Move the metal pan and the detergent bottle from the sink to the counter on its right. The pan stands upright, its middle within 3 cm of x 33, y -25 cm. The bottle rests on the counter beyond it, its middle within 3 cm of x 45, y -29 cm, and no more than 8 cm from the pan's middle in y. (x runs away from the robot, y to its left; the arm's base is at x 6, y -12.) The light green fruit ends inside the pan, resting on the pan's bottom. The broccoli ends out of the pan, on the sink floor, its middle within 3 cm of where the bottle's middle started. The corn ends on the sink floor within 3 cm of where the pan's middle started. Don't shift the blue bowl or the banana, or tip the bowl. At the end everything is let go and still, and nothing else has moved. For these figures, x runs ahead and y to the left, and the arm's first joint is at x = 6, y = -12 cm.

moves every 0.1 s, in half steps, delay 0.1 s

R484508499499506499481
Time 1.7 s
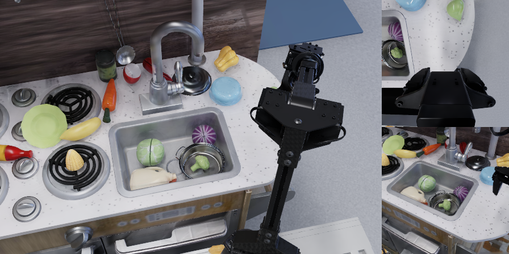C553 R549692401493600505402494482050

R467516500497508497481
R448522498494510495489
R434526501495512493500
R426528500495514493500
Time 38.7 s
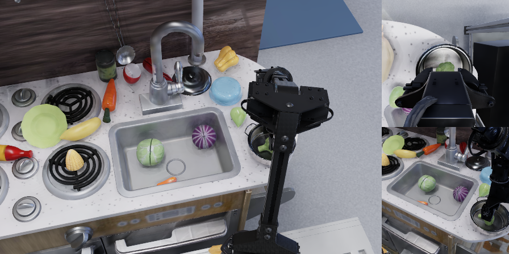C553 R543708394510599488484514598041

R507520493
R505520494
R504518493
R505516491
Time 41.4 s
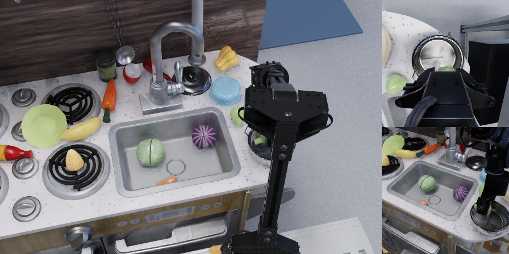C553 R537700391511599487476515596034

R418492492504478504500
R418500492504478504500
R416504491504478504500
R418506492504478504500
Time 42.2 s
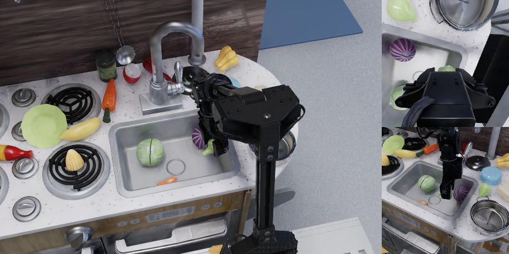C553 R510706387513599489449516585034

R417510489503476506500
R419508490503478506500
R416510493503478506500
R413514493505476507500
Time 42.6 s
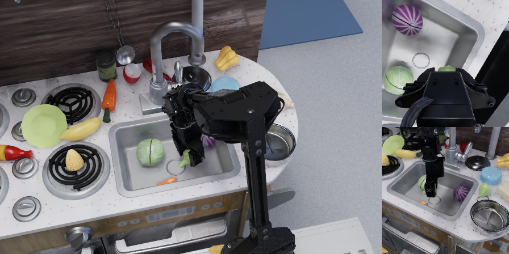C553 R498710384514598489438517576034

R429510491503482506500
R435514491503482506500
R432520494505480507500
R436526493503480506500
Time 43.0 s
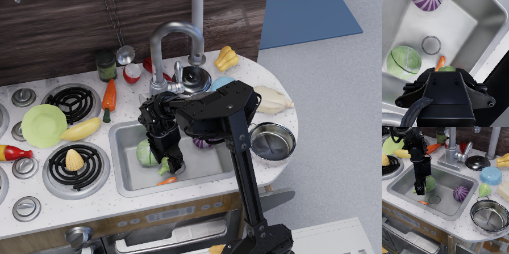C553 R488716383514599491429517568034

R445524492500482506500
R462510497503488506500
R469510498503490506500
R472512501503490506500
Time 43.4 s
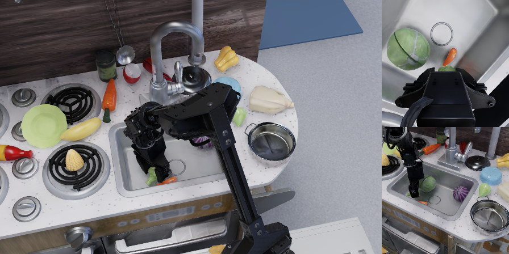C553 R483722382515598491424517563034

R473508502503490506500
R476504502503492506500
R477502504505496507500
R479502502505496507500
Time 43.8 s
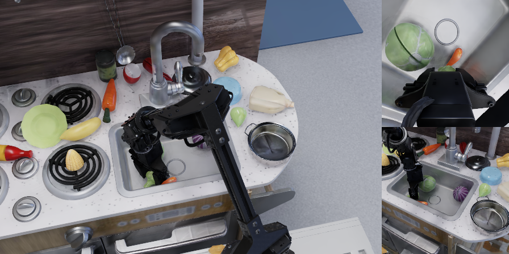C553 R481726382515598491423517561034

R479498502504496504500
R480500501504496504500
R480500504503496506500
R482502502503498506500
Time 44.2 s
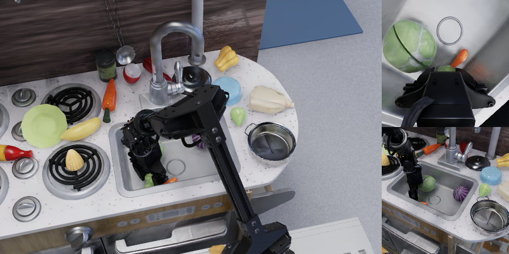C553 R481728381515598491422517560034

R482496505505498507500
R482492505503498506500
R483492503504498504500
R483492503504498504500
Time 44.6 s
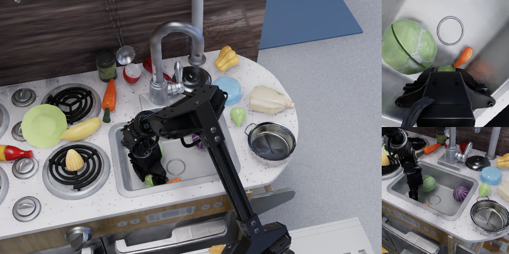C553 R481729382514599491422517560034

R485492502503498506500
R483492501503496506500
R485492502
R489494500
R494494500
R497494503
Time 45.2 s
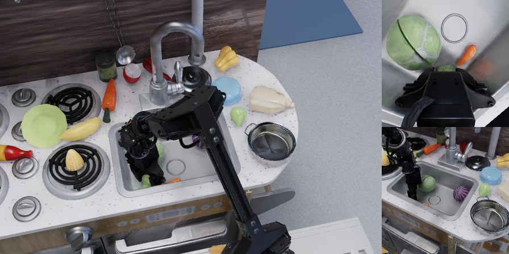C553 R479729382513599493421515560034

R500496503
hold
R501496501500502500514
R500496500500502500509
R499496501
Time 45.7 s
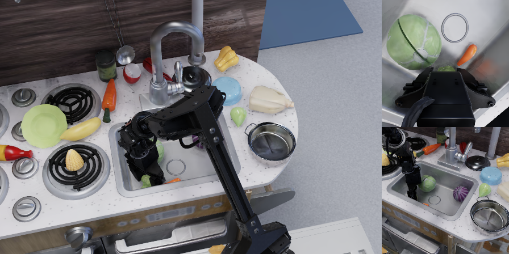C553 R479729382513599493421515559044

hold
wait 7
R499482501
R496462502
R490438505500498500500
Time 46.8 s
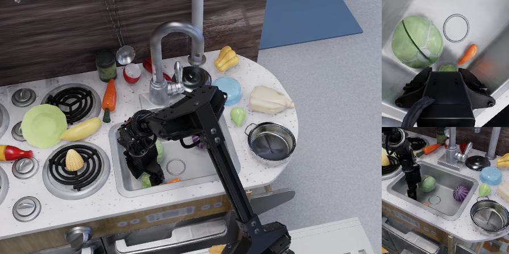C553 R478725383512599494421513560043

R486426503499496501500
R468416503496482507507
R453412503495470509507
R436422501496468510500
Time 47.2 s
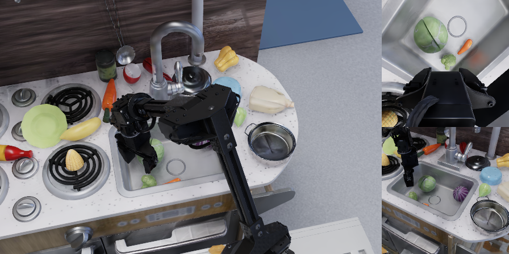C553 R473709384510599492415513551049

R425436499495468512500
R425454496495470509500
R429470497495474506500
R456492495494484500500
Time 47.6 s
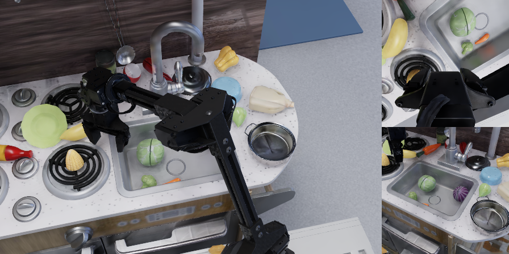C553 R458696385502600491406505533049

R460498493496486502500
R456496495496482502500
R467500494497486500500
R469508493496488502500
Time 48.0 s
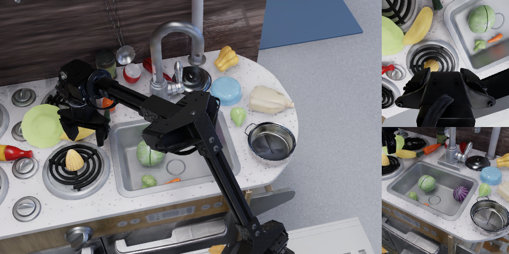C553 R449694385500600491403503525049

R467508494496488502500
R474510495497490500500
R481518494497490500500
R484520494497492500500
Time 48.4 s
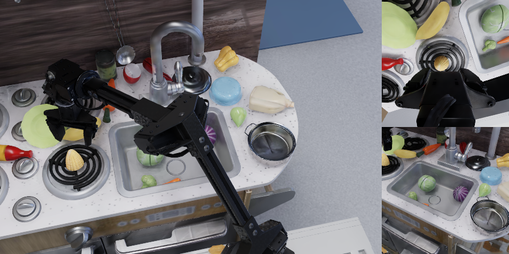C553 R444695386498599490402500519049

R486522492499494499500
R488516495500494500500
R494518495499494499500
R498520496499494499500
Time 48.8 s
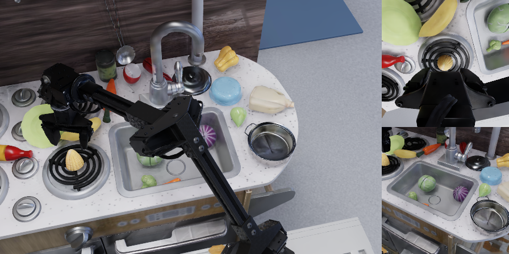C553 R442696385499599489401500516049

R500524494497494500500
R498524493
R498520496
R503518494
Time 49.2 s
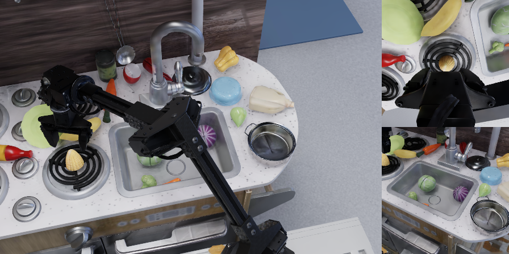C553 R442698385498599489401499514049

R501514496
R501512496
R501512496
R501512496
R501510496
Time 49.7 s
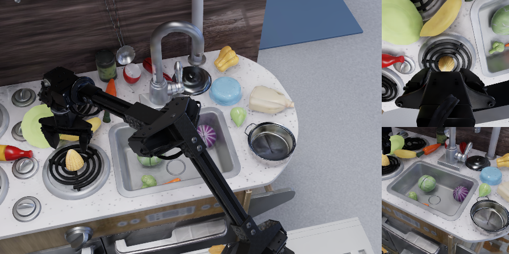C553 R442699384498599488401500514049

R500506497
hold
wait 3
R501510499
R501520496499498499500
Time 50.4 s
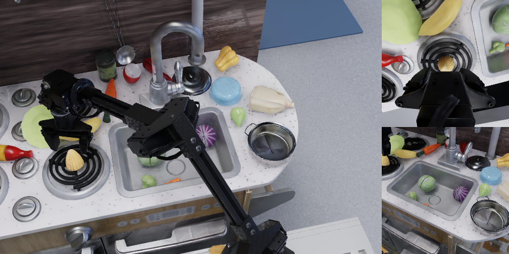C553 R442700384498599488401500513049

R501524496
R500526494
R498514496
R500512497
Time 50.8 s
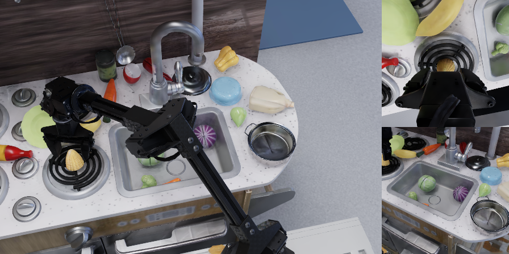C553 R442705383499599488401501513049

R499512499
R500512497
R500512497
R500512497
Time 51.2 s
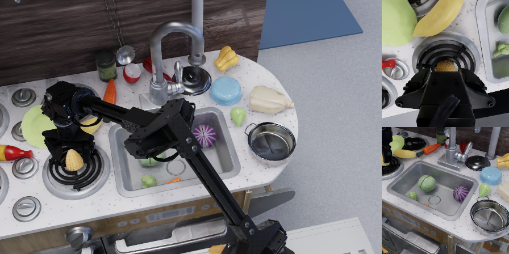C553 R442707383499599488401501513049

R501510499
R501508499500500500494
R499510499500500500494
R499506499500500500489
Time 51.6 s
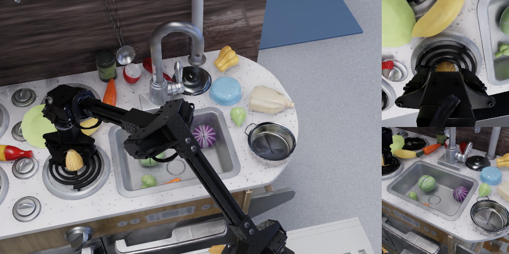C553 R442709383499599488401500513044

R500504500500500500489
R500500500500500500489
R500500500500500500489
R500500500500500500489
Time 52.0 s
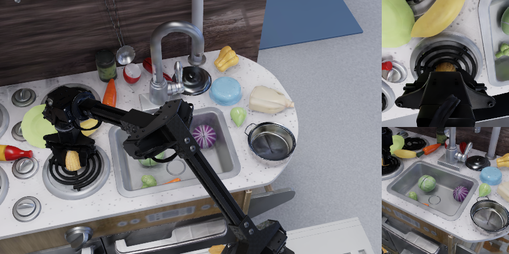C553 R442709383499599488401501513032

R500500500500500500489
R500500500500500500489
R500500500500500500494
R503482503500500500494
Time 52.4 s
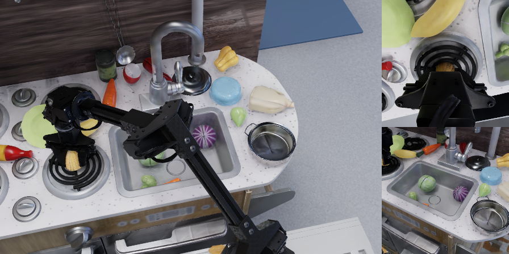C553 R442709383499599488401501513030

R503462506501502499494
R519452509504504498504
R533446514506508500500
R554462518507512498500
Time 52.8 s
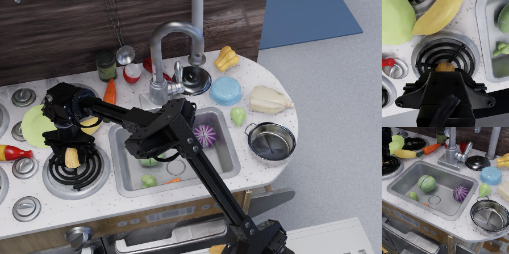C553 R443704382498599489401499513030

R576486521507516495500
R570496521506516497500
R565498522508516500500
R569506520508516500500
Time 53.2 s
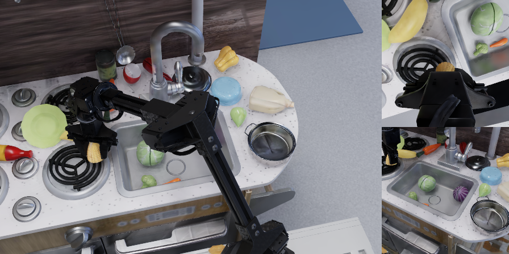C553 R456704384500600491402502520030

R570508519507514498500
R572508523510514498500
R573512521510516498500
R570512519507514498500
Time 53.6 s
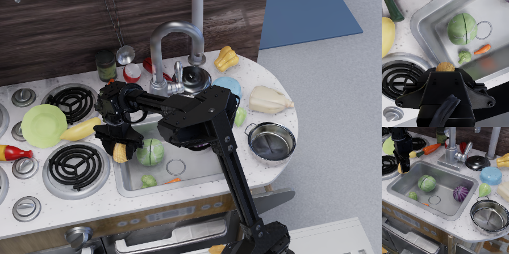C553 R469708386501600495404502529030

R570512519507514498500
R573512518507516498500
R571512517507514498500
R571514517507514498500
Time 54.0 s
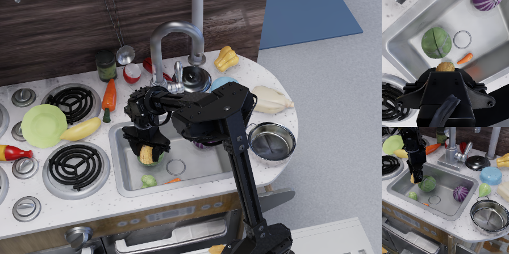C553 R483712388501600498408502539030

R573516518507514498500
R563514515507512498500
R560518515507512498500
R561524513506512497500
